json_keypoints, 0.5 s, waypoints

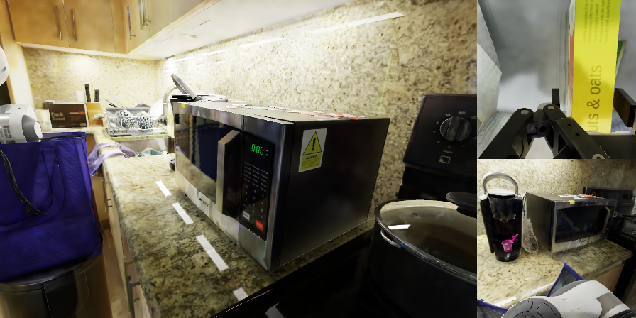R 378 482 -86, -2 -18 -98, -96 29 -3, 58. Camera 318 -450 328, 71 65 -28, 68 -73 5
{"arm": {"points": [380.3, 504.0, 32.1, 415.1, 470.9, -84.5, 340.4, 493.8, -87.2]}}

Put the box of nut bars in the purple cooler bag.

{"arm": {"points": [374.7, 498.7, 151.0, 382.7, 494.2, 25.2, 311.3, 519.1, 43.8]}}
